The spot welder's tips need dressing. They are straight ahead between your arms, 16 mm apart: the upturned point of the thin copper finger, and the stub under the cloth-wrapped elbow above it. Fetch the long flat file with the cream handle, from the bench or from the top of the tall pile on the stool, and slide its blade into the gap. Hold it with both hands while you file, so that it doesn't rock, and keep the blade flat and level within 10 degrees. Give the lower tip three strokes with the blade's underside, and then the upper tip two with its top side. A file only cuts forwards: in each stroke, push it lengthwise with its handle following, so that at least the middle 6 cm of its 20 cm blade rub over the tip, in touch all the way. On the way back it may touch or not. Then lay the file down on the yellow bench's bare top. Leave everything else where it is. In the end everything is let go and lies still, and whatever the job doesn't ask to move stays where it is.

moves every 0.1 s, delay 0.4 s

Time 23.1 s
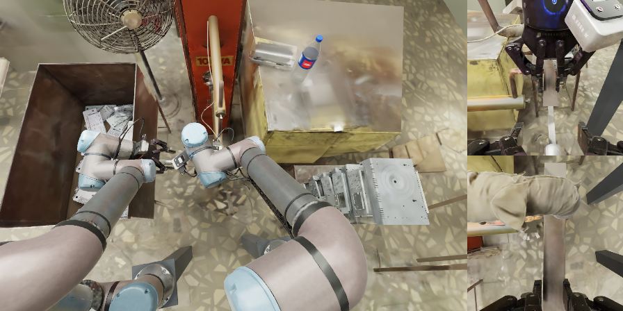C572 R480719312497600500500500400026 L454712313577564500500500400058

L509506500500500500495
L507505500
L506505499
L506504499
L506504499
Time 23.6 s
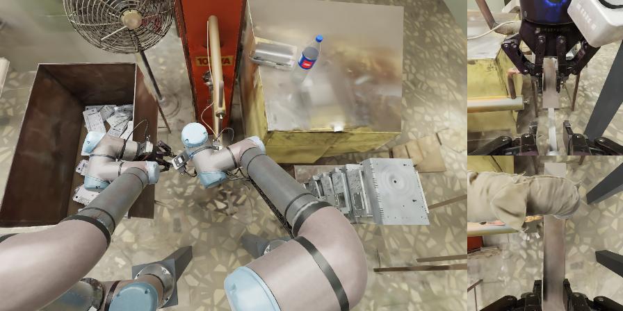C572 R480719312497600500500500400026 L457714313577564499499500400032

L506504500
L505504500
L505504500
L504503500
L504503500
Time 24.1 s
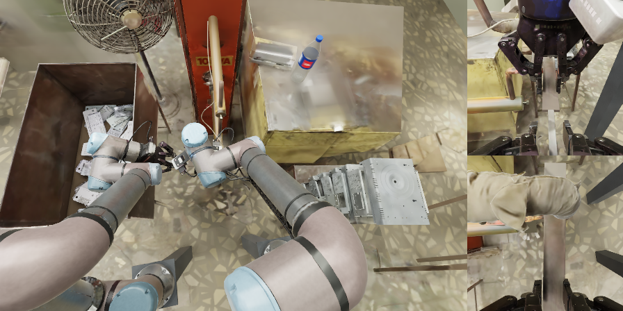C572 R480719312497600500500500400026 L459716312577564499499500400032

L504503500
L504503500
L504503500
L504502500
L504502500
